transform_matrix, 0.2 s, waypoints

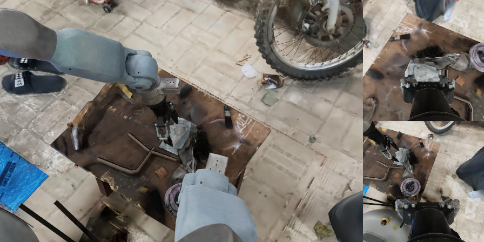R 425 -249 158, 33 11 -94, 34 -94 0, 102. L 614 4 26, 13 -27 -95, -90 -43 0, 86. Camera 52 -421 1094, 47 33 -82, 59 -81 1
right matrix: 0.882 0.341 0.326 0.425 0.321 -0.940 0.113 -0.249 0.345 0.005 -0.939 0.158; gripper: 0.102
left matrix: 0.412 -0.901 0.133 0.614 -0.859 -0.433 -0.273 0.004 0.304 -0.002 -0.953 0.026; gripper: 0.086

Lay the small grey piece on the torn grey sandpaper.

right matrix: 0.882 0.340 0.327 0.425 0.320 -0.940 0.114 -0.249 0.346 0.004 -0.938 0.159; gripper: 0.104
left matrix: 0.414 -0.901 0.132 0.615 -0.859 -0.434 -0.273 0.004 0.303 -0.001 -0.953 0.023; gripper: 0.076
